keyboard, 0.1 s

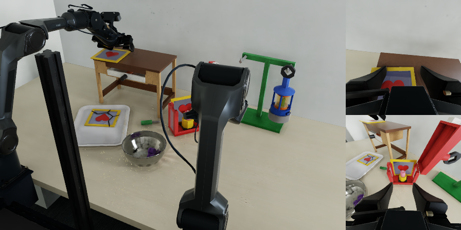R 90 571 902, -30 53 79, 94 1 35, 49. L -198 486 1227, 34 70 63, 92 -10 -39, 86. Camera 706, 0 54 84, 100 0 0

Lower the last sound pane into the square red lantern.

L> a1 f2
